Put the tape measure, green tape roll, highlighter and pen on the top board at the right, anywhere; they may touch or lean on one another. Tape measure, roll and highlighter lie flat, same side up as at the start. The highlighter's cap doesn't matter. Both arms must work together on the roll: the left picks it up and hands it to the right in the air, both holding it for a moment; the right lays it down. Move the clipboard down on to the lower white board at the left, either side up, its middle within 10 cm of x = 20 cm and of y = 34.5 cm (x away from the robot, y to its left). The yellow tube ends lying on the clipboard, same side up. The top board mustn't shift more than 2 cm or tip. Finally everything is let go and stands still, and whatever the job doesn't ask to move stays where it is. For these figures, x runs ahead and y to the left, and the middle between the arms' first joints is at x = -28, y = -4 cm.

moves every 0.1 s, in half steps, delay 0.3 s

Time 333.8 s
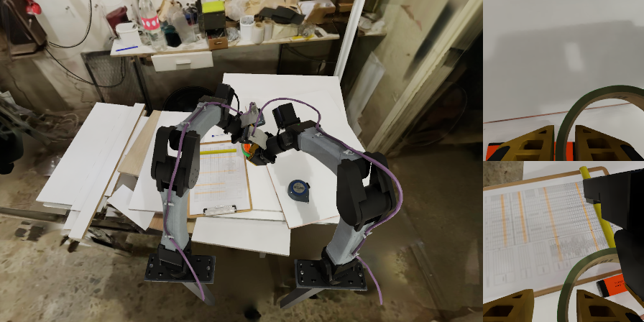C556 R508680376430570515517496599025 L515681397573568508511501401010

R503512510502502496500
R503510510502502496500
R505510508502502496500
R505508506
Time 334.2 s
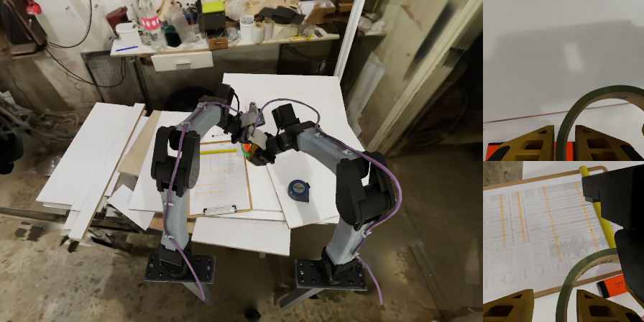C556 R508681376430570515517496598025 L515681397573568508511501401010

R504508504500502496475
R504506504500502496475
R504506498498500496491
R506506495496502496491
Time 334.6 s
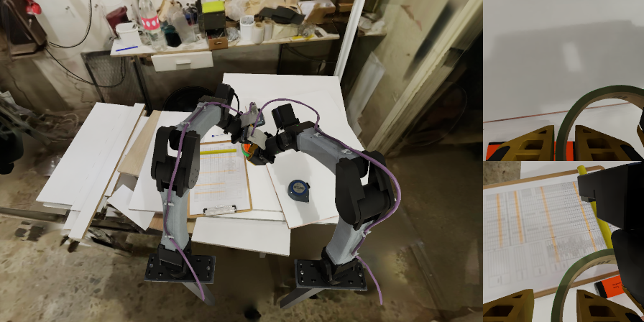C556 R508681377430570516517494598017 L515681397572569508511500401010

R506506495496502496491
R506506497
R504504498
R502504498
R502504498
R502504498
R502504498
R502504498
R504504498
R502504498
R502504498
R502504498
R502502498
R502502498
R502502498 L502498500500500498514
R502502498 L502500500500500498511
R500502496 L502500500500500498509
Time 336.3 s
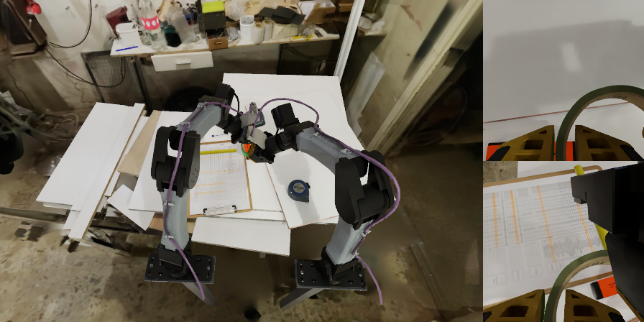C556 R507681378431570517517493598010 L515681397572569508510501401010

R490482503507496507491 L496506498
R489474509513496509491 L494508497501502506500
R489474511513496509491 L493510495501502506500
R489474511513496509491 L493510495501502506500
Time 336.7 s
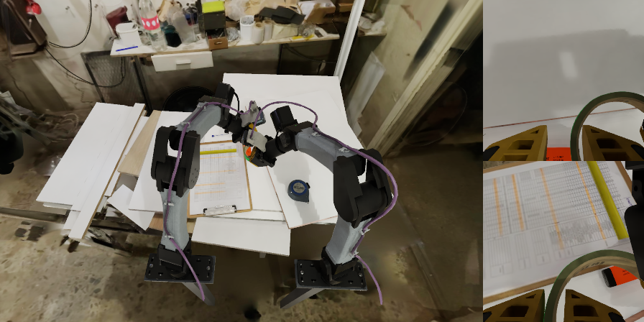C556 R510685376435575513519499598010 L516680397575566508511500401020

R489474511513496509491 L494508497501500506500
R489476509511496509491 L473490493501500506500
R491478507511496507491 L453472491
R494480505509498505491 L431458495501498506500
R498486500 L416446502501496506500
R500492496 L420442506502496504500
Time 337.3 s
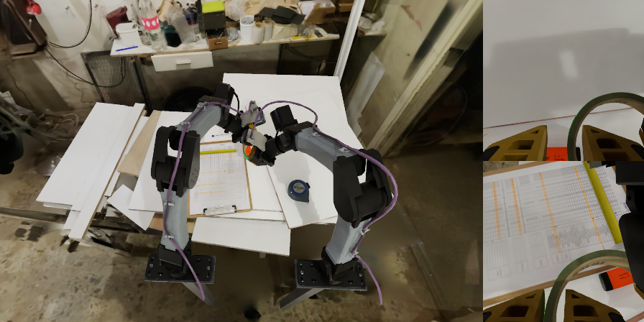C556 R509684377434573515519497598010 L516680397574567508511500401020

R499500494 L427468513502496504500
R501504494 L432494519498496504500
R502506496 L433510529498496504500
R522500500496508500491 L432530541496494504512
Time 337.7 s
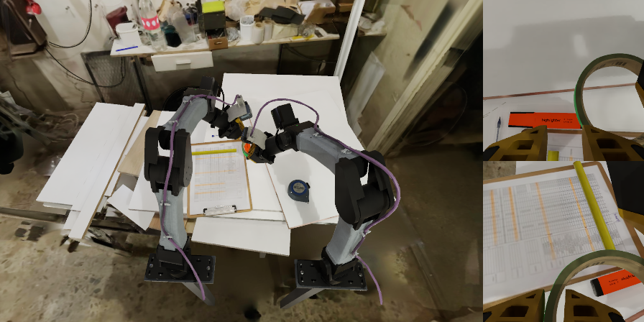C556 R508682378432571517518494598010 L503675399572568511514501401020

R541496504496516502491 L434556545492494505512
R555492507498522502491 L438570544488494505506
R574494517498526504491 L444568544490494505500
R583498524500528504491 L448564545492494505500
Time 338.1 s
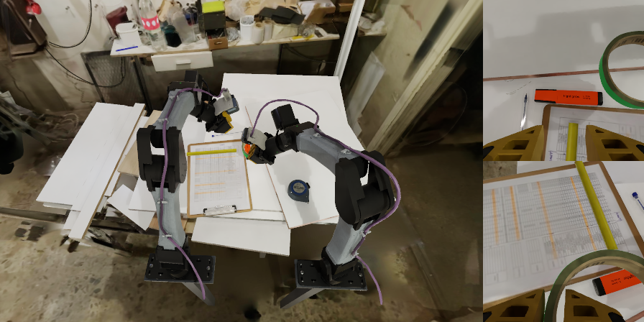C556 R509682377432571517519494598010 L492673405570569517518505402028

R589506525500528504491 L450562543493494507500
R568508519498522504491 L461554532492496505500
R566508518500520504491 L469556527492496505500
R568510517500520504491 L474558525492498505500
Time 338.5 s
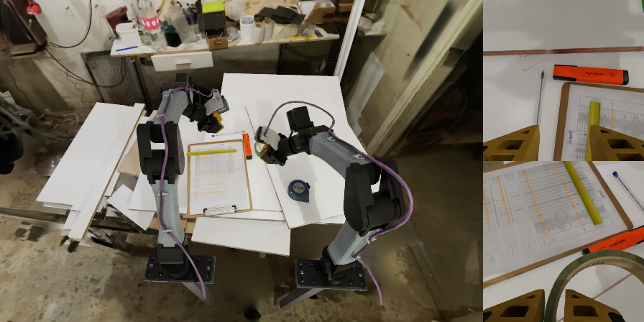C556 R520682378434571525530495595010 L484681413569570518522503403032

R582514518502522504491 L475562529492498505500
R566510518502518504491 L476558524492498505500
R564514518504516504491 L483556516490498505500
R566518520504516504491 L491550511492498505500
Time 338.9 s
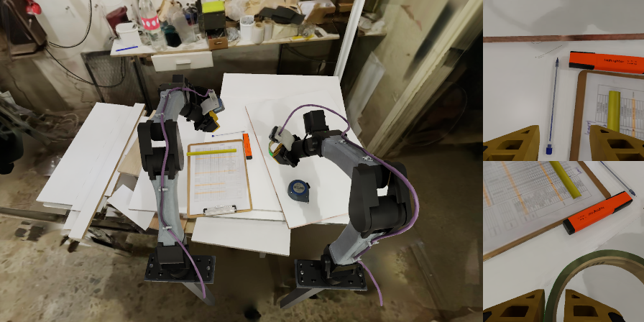C556 R532685380436570531541497591010 L480685418568571519523504403032

R580524520504520502491 L497548510492498503500
R564520518504516502491 L497546510494498503500
R554528517504514502491 L497542510494498503500
R546534514502512502491 L497536508494498503500
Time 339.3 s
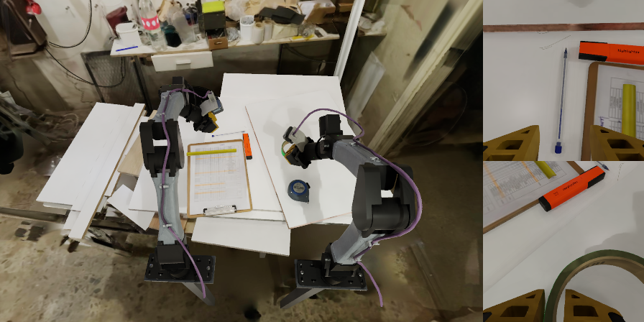C556 R543687382439569538551499586010 L478690420568571519524503403032

R548540513500514502491 L497532508494498503500
R535534513500512500491 L495532509494498503500
R521542512498510500491 L495530509
R513546509496508500491 L496528504
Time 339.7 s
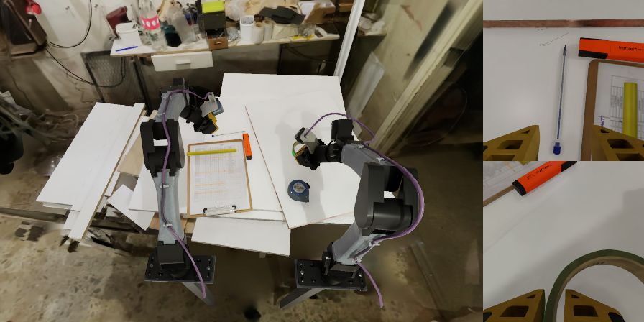C556 R552690384442568545559497581010 L478691420568571518524502403032

R513550509494508503491 L498516502
R515546509494510503491 L498504502
R515540509494508501491
R513538509494508501491
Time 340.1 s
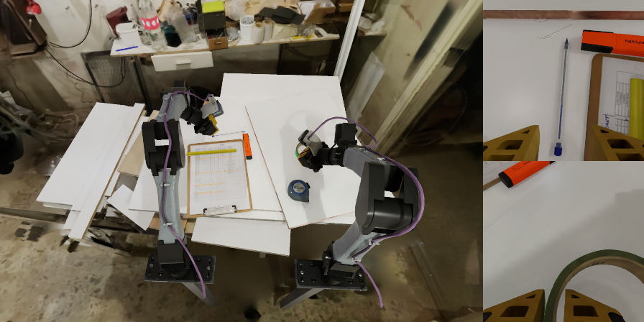C556 R555693384443567548561496579010 L478695421567572517524500403032

R511540509494506501491
R511538505494506501491
R510540503492506501491
R510538503492506501491
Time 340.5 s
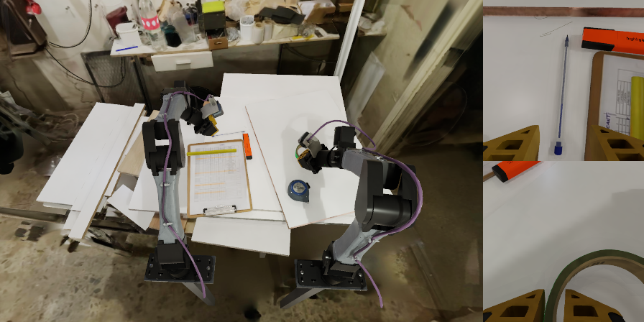C556 R555696385443566549562495578010 L478696421567573517524500403032

R511534505492506501491
R510532503492506501491
R510528503492506501491
R510528501492506501491
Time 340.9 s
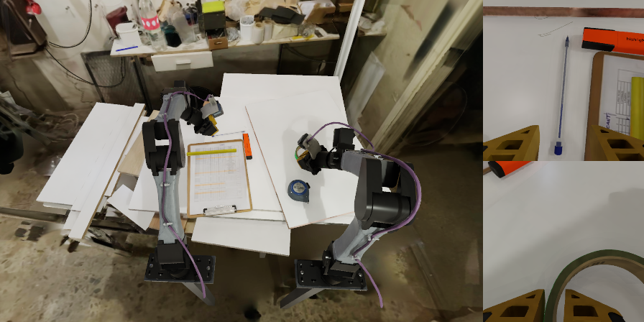C556 R555698385443566549562495578010 L478696421567573517524500403032

R510528499492506501527
R510528499492506501527
R508524499492506501520
R506516499494504501500
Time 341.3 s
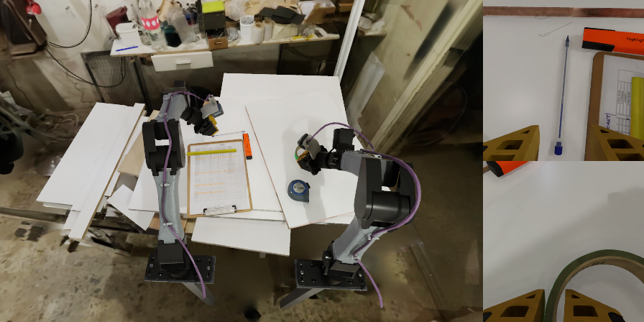C556 R555698385443566550562495578012 L478696421567573517524500403032

R504508502
R504504502
hold
hold
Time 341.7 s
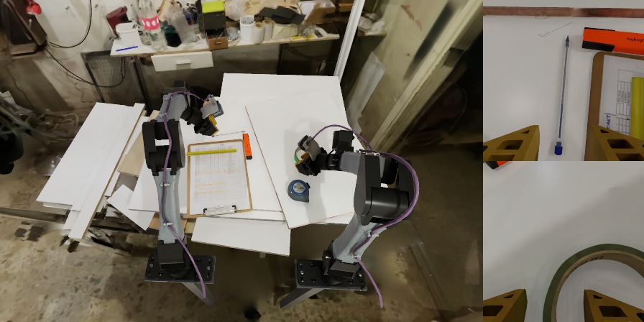C556 R556701385443567548564498577035 L478696421567573517524500403032

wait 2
R502472500 L523512506
R502446500 L548526513
R506418497 L560540516
R508390495 L568552513
R507402493 L547550505
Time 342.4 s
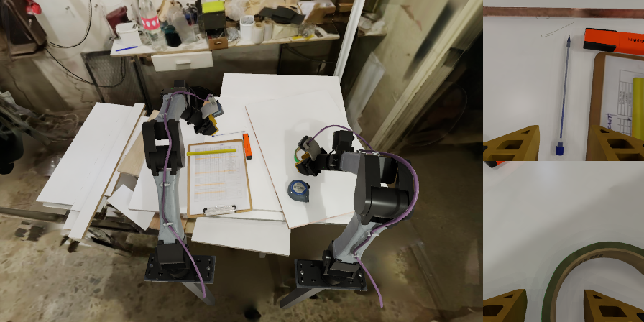C556 R556702385444567548564499577035 L478695422567572518525501403032

R508420481 L528550503496496502500
R511442469 L520552502496496502500
R507454471 L516554502
R500456482 L514554503
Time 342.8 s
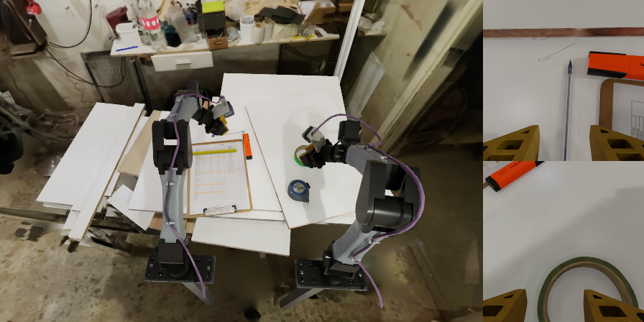C556 R558690387445567550565497576035 L488699424567572518523502403032

R493462489504492500500 L516552498
R491464491506492499500 L516550494
R491464493508492499500 L511544493
R491464495508494499500 L511540493
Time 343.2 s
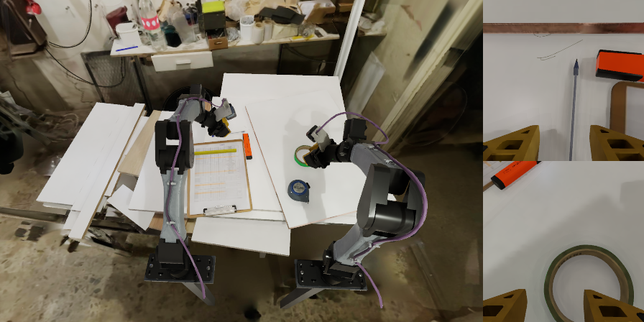C556 R560688384446569548567501574035 L490704426567572519525503403032

R492466499508494499500 L509538493
R494478499506496501500 L509538491494500501500
R494492499 L507536489494500501500
R494502497 L505532487494500503500
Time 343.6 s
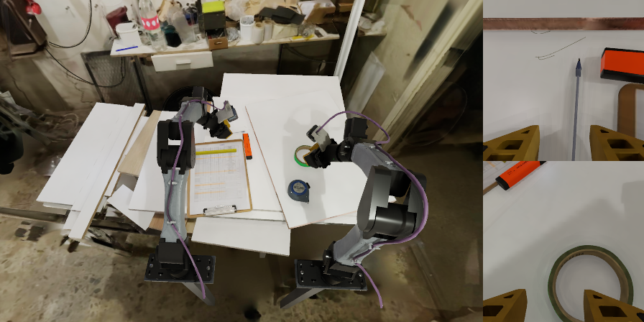C556 R560686383446569549566499575035 L491706426567572520525503403032

R496502496 L505528487494500503500
R496502496 L505526487494500503500
R498504498 L505526487494500501500
R498504498 L507526487494500501500
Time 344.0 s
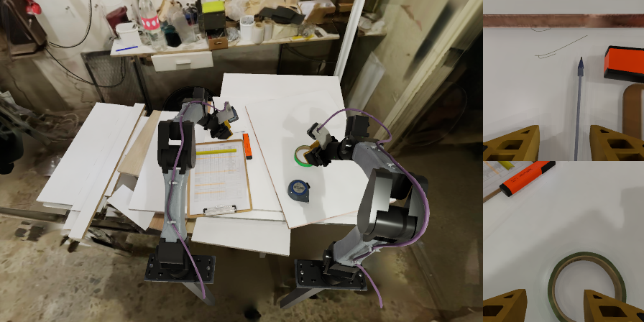C556 R560683383445567549565497576035 L491708427567572520526503403032

R500504498 L505520489494500503468
R498504498 L503520488494502503468
R500504498 L499520490496500504488
R500504498 L497520490494500505494
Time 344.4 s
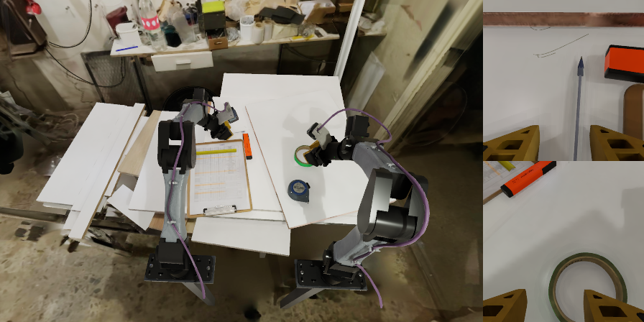C556 R559683383444567549565498576035 L492708426568571520526502403022

R500504498 L497520490494500505494
R500504498 L497518490494500505494
L497520490494500505494
L497518492494500505494
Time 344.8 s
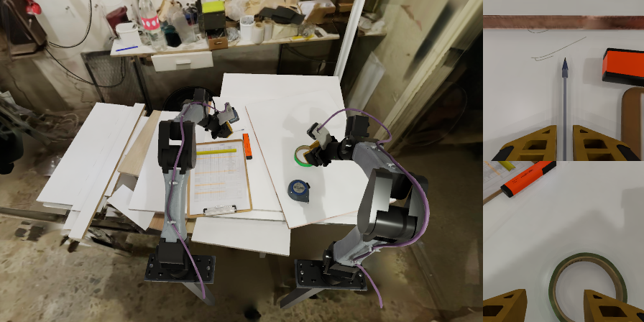C556 R559683383444567549565498576035 L492708426568571520526502403007

L497494492494500505494
L497470492496500504494
L497442492496500504494
L497420492
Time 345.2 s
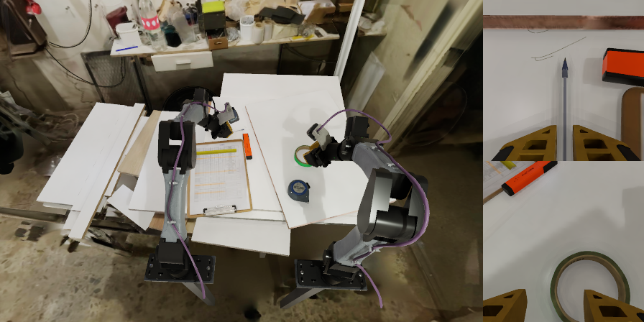C556 R559684383444567549565498576035 L492708426568571520526502403007

L497404494
L498396500
L498394504506500495494
L500398502507502493494
L500402504509502493494
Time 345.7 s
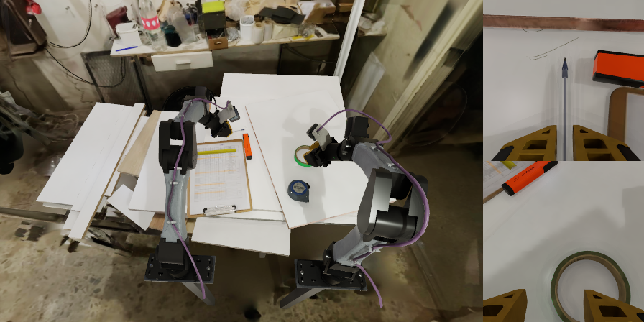C556 R559684383444567549565498576035 L492705425565574516526499403007

L502408504509502493494
L500410504509502493494
L501410506511502493494
L501412506511502493494
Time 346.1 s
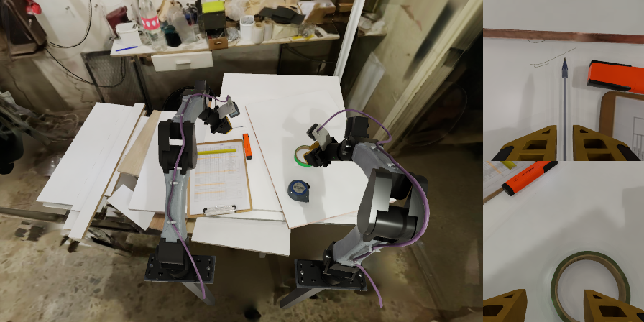C556 R559684383444567549565498576035 L492700424564575515526497404007

L503416506511502493494
L501420506511502493494
L503430506511502493494
L502436504509502493494
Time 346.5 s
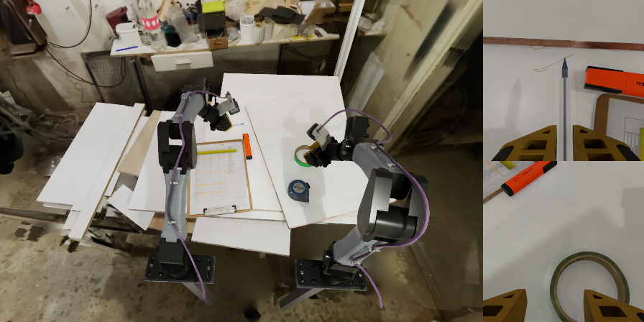C556 R559684383444567549565498576035 L492696424564575515526497404007

L503438506511502493494
L501438506511502493494
L501440508511502493494
L503444506511502493494
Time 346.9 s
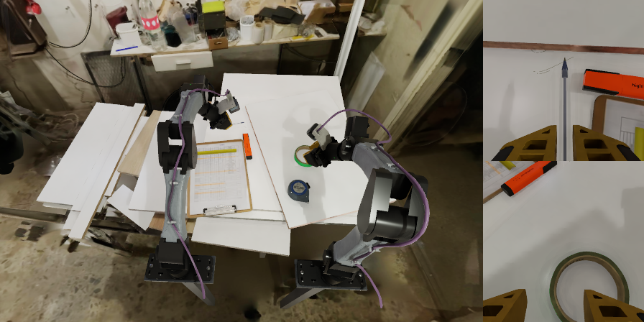C556 R559684383444567549565498576035 L492695424564575515526497404007

L502456504509502493494
L502468498505502493494
L502468500506502495494
L502472500506500497494
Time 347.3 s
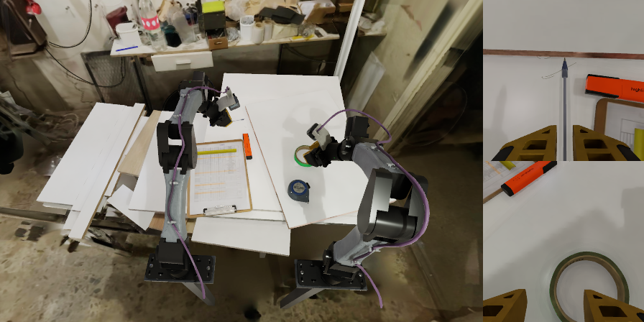C556 R559684383444567549565498576035 L492691425565575516526499403007

L502476502
L500486502
hold
L498512502
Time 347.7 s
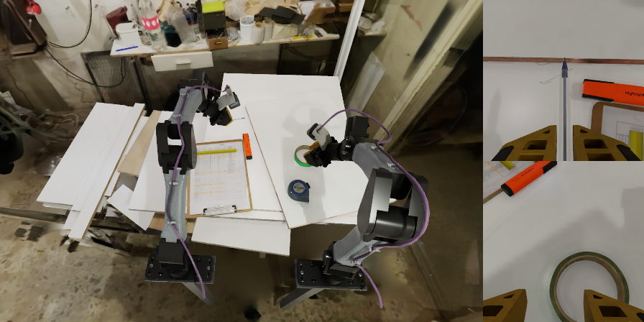C556 R559684383444567549565498576035 L493688425566573517525500403007

L500514502
L500514500
L500514500
L498514500
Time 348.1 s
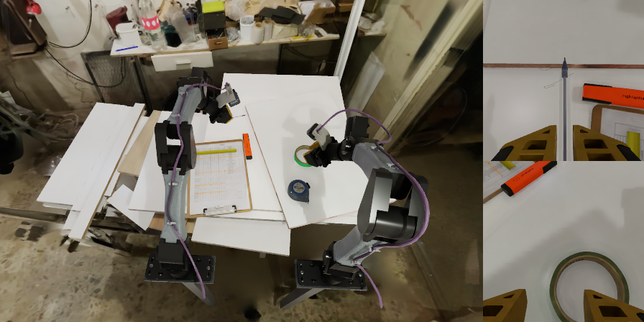C556 R559684383444567549565498576035 L493686425566572518525501403007

L498514500
L498512500
L498510502
L498506504
L500504504
L500504502
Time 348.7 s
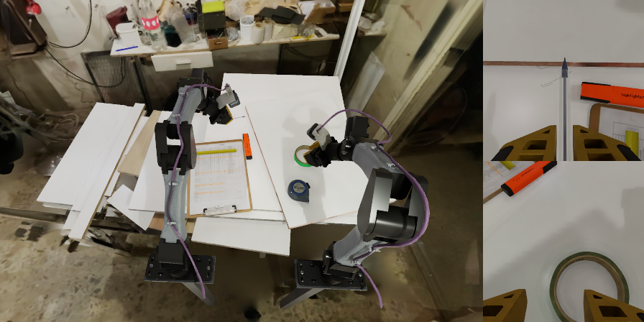C556 R559684383444567549565498576035 L493687424566573517525500403007

L498504502
L498504502
L498504500
L524498502498490500494
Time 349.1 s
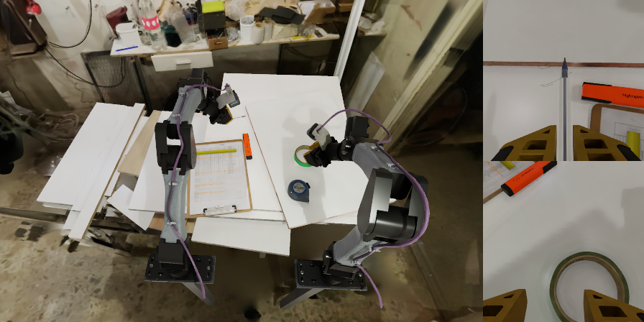C556 R559684383444567549565498576035 L493687425566573518525501403007

L549490505498480498494
L573486507500474500494
L594464515508474499494
L597448522514474499494
L589452529516470498494
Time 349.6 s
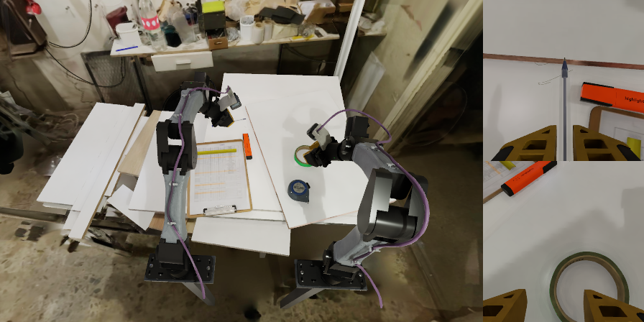C556 R559684383444567549565498576035 L495691424565574517531495405007

L579464530512468499494
L577472530510468499494
L579474530512468499494
L581482528510468499494
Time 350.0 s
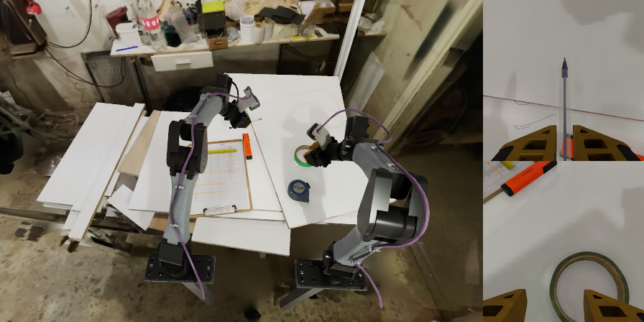C556 R559684383444567549565498576035 L512691424563574523539495408007

L581492528510468499494
L581504530508468499494
L580516534508468499494
L570524537508470499494
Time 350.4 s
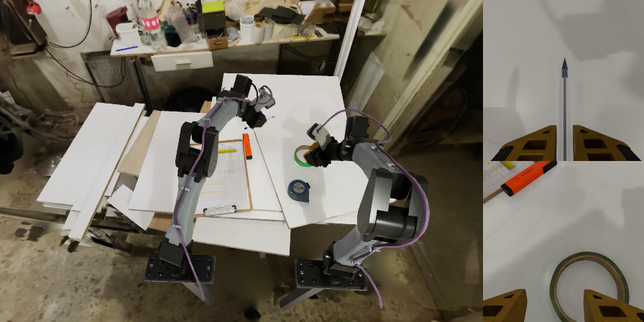C556 R559684383444567549565498576035 L526690425560574532550496414007

L554532535506470499494
L542530534506470499494
L532520535510474499494
L519518534510478499494
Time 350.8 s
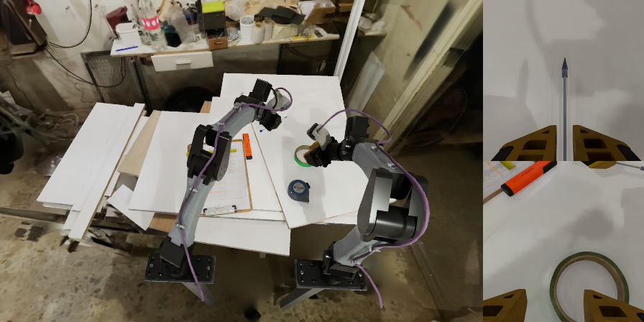C556 R559684383444567549565498576035 L539693425556574538559496420007

L513516531512484499494
L507516529512488499494
L505516526510490501494
L504528518506494501494
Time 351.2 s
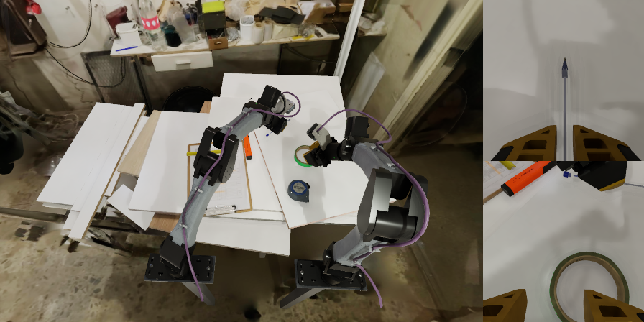C556 R559684383444567549565498576035 L543698426551575542567496426007

L503536514504496504494
L503538512504496504494
L503540510504496504494
L503538510504496504494
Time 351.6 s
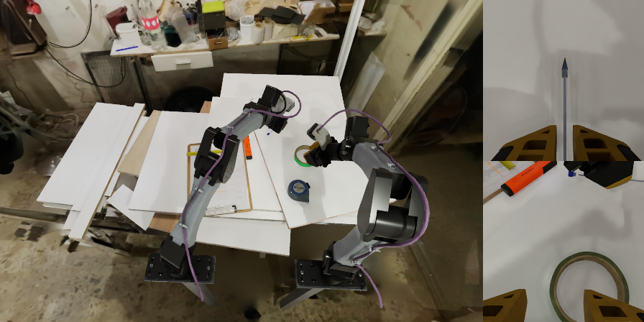C556 R559684383444567549565498576035 L543697429551573546569497428007

L505530510506496501494
L505524512506498501494
L505520510506498503494
L505514512506498501494
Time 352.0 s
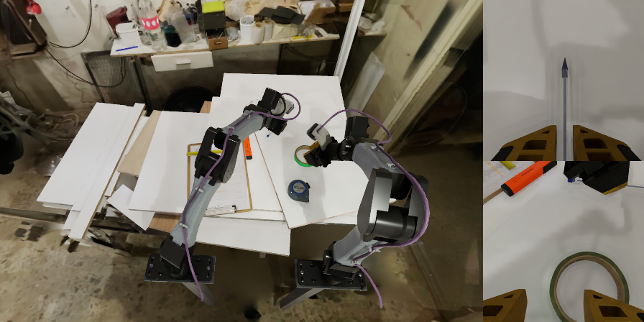C556 R559684383444567549565498576035 L543700428551573546570497428007

L505514512506498503523
L505514512506498503523
L505514508504498504518
L503510506
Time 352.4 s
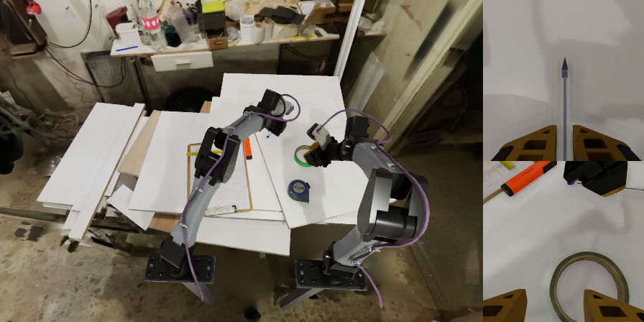C556 R559684383444567549565498576035 L543701429551573546570497428009

L500502504
L498502504
hold
hold
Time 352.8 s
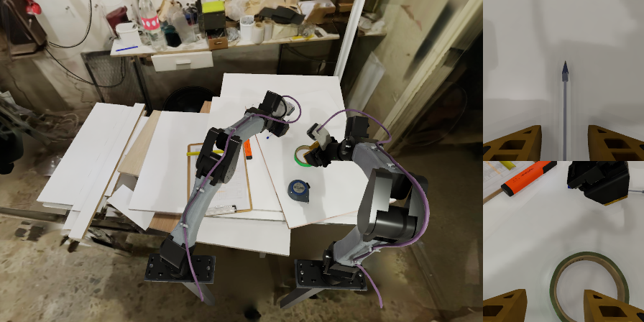C556 R559684383444567549565498576035 L544703429550572548570499429029

hold
hold
hold
L498502498
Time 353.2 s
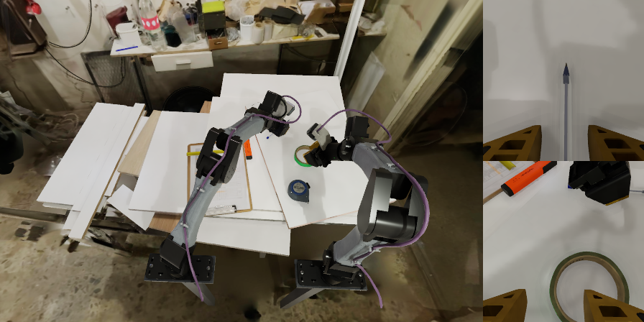C556 R559684383444567549565498576035 L544703430550572548570499429029

L498502496
L498502496
L498502498
L498504496
L498502496
L498502496
L498502498
L498502498
L498472498
L496442498
L498440500
L485424510501498494500
